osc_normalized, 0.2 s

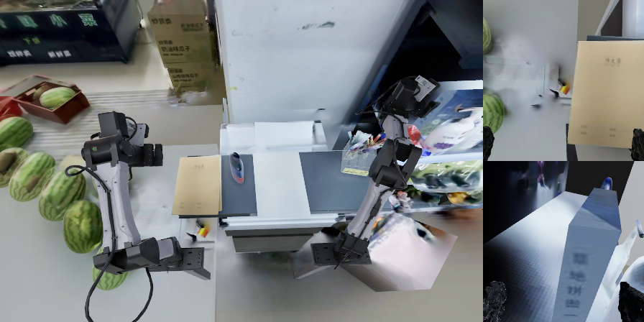R 519 -692 215, 27 -95 -12, -95 -29 13, 78. L 271 356 261, 46 1 -89, 2 -100 -1, 94. Camera -136 43 920, 50 1 -87, -3 -100 -2

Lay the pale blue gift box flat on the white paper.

[0.004, -0.136, -0.022, -0.044, -0.066, -0.077, -0.44, 0.000, 0.000, 0.000, 0.000, 0.000, 0.000, -1.00]
